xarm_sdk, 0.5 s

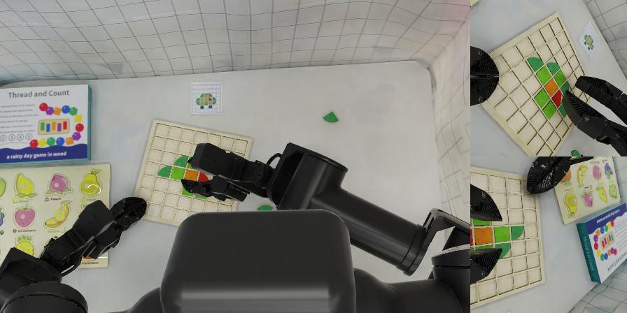R 270 90 62, 23 63 -75, 92 -39 -4, 35. L 217 210 21, 41 -59 -70, -82 -57 0, 0. Camera 95 17 1264, 16 -2 -99, -10 -99 0
right.set_servo_cartesian([269.5, 89.7, 61.7, -176.6, -41.6, 64.9])
right.set_gripper_position(281)
left.set_servo_cartesian([216.5, 210.4, 20.7, -179.9, -45.9, -55.0])
left.set_gripper_position(0)

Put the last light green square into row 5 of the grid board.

right.set_servo_cartesian([266.4, -55.3, 47.8, -179.2, -41.1, 64.1])
left.set_servo_cartesian([213.8, 211.3, 18.1, -180.2, -45.4, -54.7])
